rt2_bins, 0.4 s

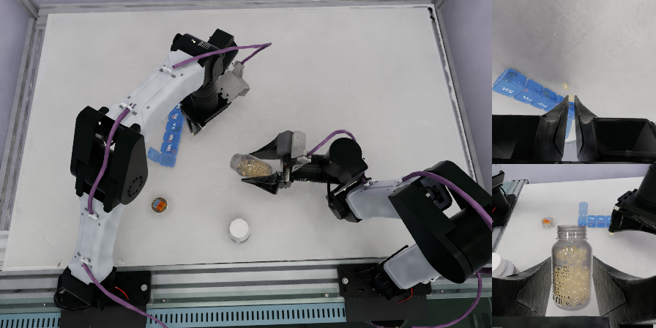R 237 -13 103, 12 99 -1, 99 -12 -1, 48. L 362 107 34, -4 3 -100, -77 -63 1, 7. Camera 30 1 795, 30 -1 -95, -3 -100 0

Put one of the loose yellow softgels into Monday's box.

0 128 128 128 128 128 128 168 84 169 124 128 129 82 248
